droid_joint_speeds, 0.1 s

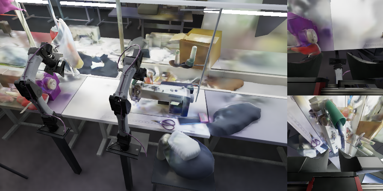R joints -2 91 122 -87 -2 -85, 338 -321 362, 57 2 -82, 82 -11 56, 33. L joints 12 85 110 -87 5 9, 274 329 316, 49 1 -87, 4 -100 0, 87. Camera -550 -563 1044, 71 20 -67, 27 -96 0

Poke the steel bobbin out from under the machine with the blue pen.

[0.09, 0.14, 0.23, -0.05, 0.02, -0.62, 0.64, 0.00, 0.00, 0.00, 0.00, 0.00, 0.00, 0.00]
